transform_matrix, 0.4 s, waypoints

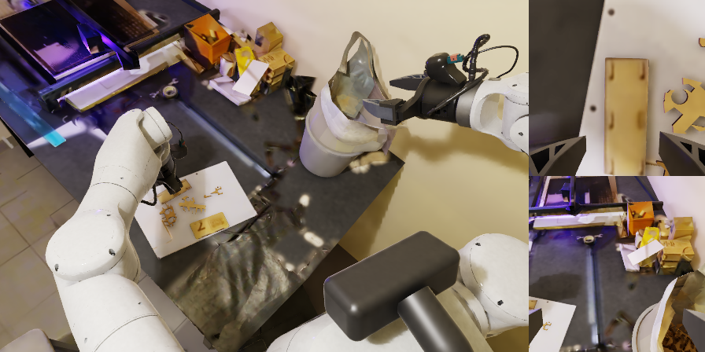R 361 -309 462, 78 23 -58, 27 -96 -1, 89. L 535 83 52, 1 -16 -99, -97 -25 3, 57. Camera 68 182 940, 38 -35 -86, -43 -89 17
right matrix: 0.563 0.275 0.780 0.361 0.155 -0.961 0.227 -0.309 0.812 -0.006 -0.584 0.462; gripper: 0.089
left matrix: 0.251 -0.968 0.014 0.535 -0.955 -0.250 -0.157 0.083 0.156 0.026 -0.987 0.052; gripper: 0.057

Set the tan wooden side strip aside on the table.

left matrix: 0.232 -0.972 0.033 0.533 -0.963 -0.234 -0.130 0.073 0.135 -0.002 -0.991 0.038; gripper: 0.056
